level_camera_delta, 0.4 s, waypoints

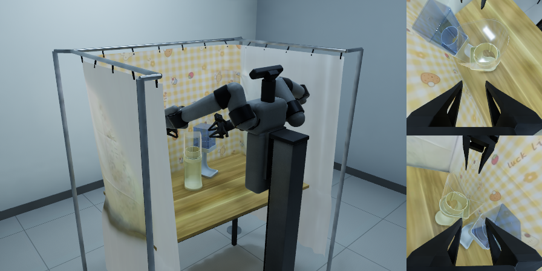R 41 672 1883, -89 44 14, -11 -49 86, 46. L -151 667 1857, 51 82 26, 11 24 -96, 46. Camera 981, 0 34 94, 100 0 0

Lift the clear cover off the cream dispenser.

R472558498501501500499 L521559504501500499499
